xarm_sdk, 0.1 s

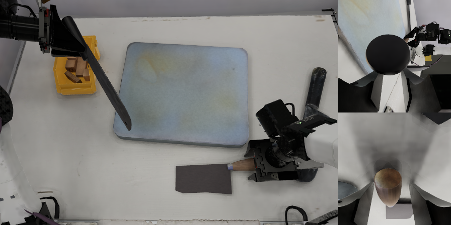R 185 -196 16, 1 0 -100, -100 -6 -1, 58. L 436 256 208, 16 -92 -37, -30 -40 87, 31. Camera 1 8 736, 43 3 -90, 1 -100 -3
right.set_servo_cartesian([185.0, -195.8, 16.0, -179.3, 0.1, -86.3])
right.set_gripper_position(532)
left.set_servo_cartesian([436.5, 255.9, 208.3, 112.9, -19.8, 2.1])
left.set_gripper_position(281)

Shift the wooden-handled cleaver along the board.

right.set_servo_cartesian([185.6, -189.2, 16.8, -179.3, 0.2, -85.4])
right.set_gripper_position(461)
left.set_servo_cartesian([436.3, 255.9, 208.3, 112.9, -19.8, 2.1])
left.set_gripper_position(0)
